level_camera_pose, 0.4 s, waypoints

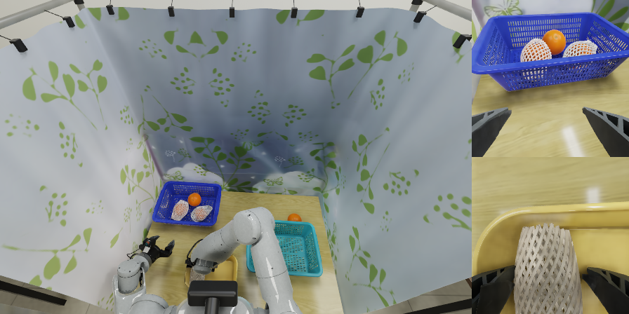R -193 1135 303, -21 97 14, 97 23 -9, 75. L -368 1051 409, 23 58 78, 96 -1 -28, 79. Camera 1170, -1 74 68, 100 1 0
R452784326479597514597523491075 L408763352523558578596499472079

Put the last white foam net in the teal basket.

R452784325484598514598518491050
